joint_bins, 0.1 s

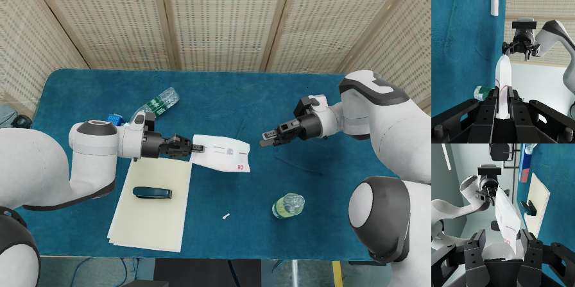R joints -12 47 -2 -93 61 70 -101, 536 -145 171, -35 93 -5, 1 -4 -100, 50. L joints 10 20 -5 -132 -80 102 14, 488 58 179, 3 -97 -23, 5 -23 97, 11. Camera 240 -7 878, 36 2 -93, 6 -100 0

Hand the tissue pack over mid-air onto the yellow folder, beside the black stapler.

126 130 128 131 127 126 129 150 132 120 133 117 137 127 132 0
